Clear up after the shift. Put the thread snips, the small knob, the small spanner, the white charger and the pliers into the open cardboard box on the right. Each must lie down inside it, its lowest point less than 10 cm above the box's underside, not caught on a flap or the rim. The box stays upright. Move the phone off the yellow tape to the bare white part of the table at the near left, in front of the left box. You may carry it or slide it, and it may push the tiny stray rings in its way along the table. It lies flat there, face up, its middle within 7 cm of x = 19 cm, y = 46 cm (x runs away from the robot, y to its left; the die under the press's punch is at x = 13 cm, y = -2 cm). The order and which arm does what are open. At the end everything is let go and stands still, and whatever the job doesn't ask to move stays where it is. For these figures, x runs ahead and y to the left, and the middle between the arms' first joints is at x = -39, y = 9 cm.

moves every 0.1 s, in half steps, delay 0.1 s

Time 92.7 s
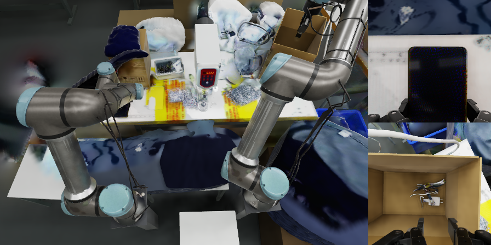C561 R642688483499600499459498409040 L407771434500600500400500499083

hold
L502506500
L502514500
L502514500
L502512500
L500508500
L500504500
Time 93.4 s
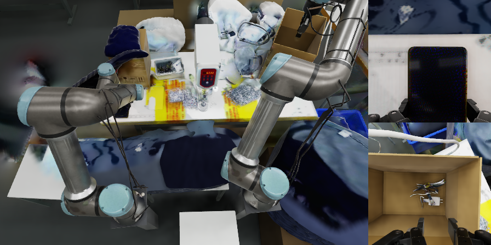C561 R642688483499600499459498409040 L407773434500600500400500499083

L500502500500500502514
L500500500500500502505
L500500498500500502505
L500498498500500500505
L500490498498500500505
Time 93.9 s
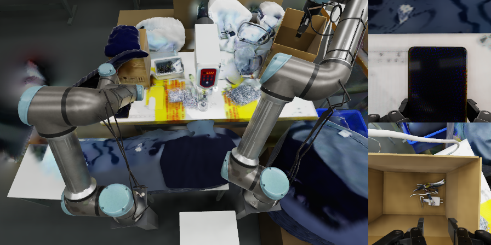C561 R642688483499600499459498409040 L407774434500600500400500499085

L500482502
L500454502
L501428506
L500402504
L500382504
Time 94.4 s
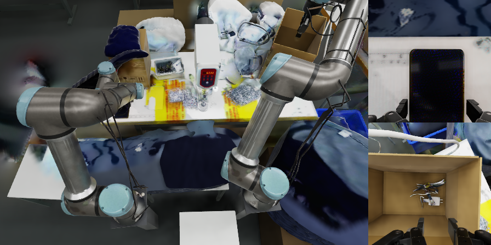C561 R642688483499600499459498409040 L407770434499600499400499499088

L500392504
L500406502
L500434502
L500456502
L500474502
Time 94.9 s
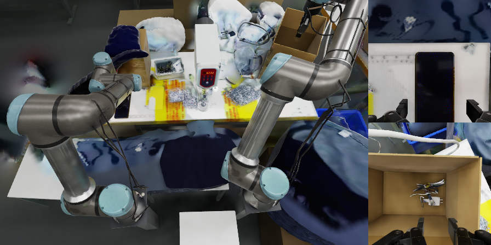C561 R642688483499600499459498409040 L407756434499600499400499499088

L500484502
L500490502
L500492504
L500494504
L500496502
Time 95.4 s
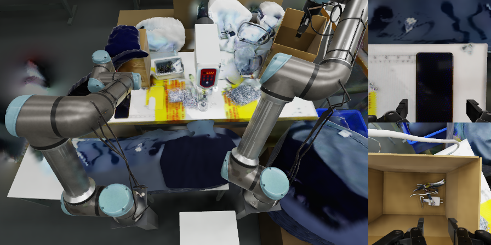C561 R642688483499600499459498409040 L407754434500600499400500499088

hold
hold
hold
hold
hold
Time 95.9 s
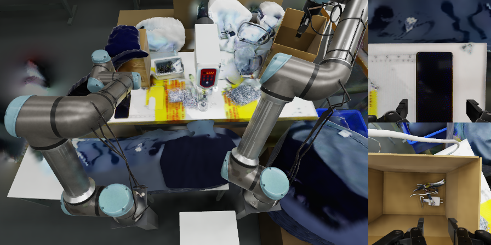C561 R642688483499600499459498409040 L407753434500600499400500499088

hold
hold
hold
hold
hold
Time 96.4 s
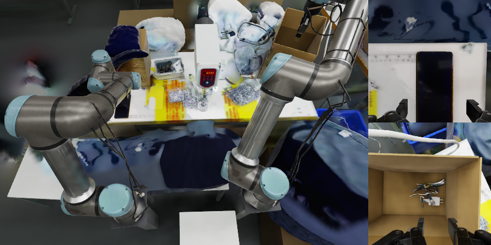C561 R642688483499600499459498409040 L407753434500600499400500499088

hold
hold
hold
hold
hold
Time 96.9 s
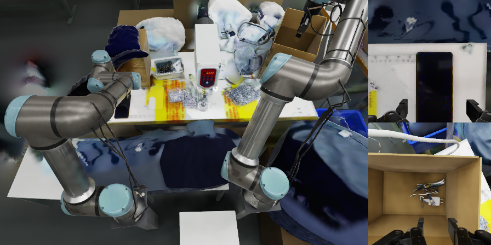C561 R642688483499600499459498409040 L407753434500600499400500499088

done
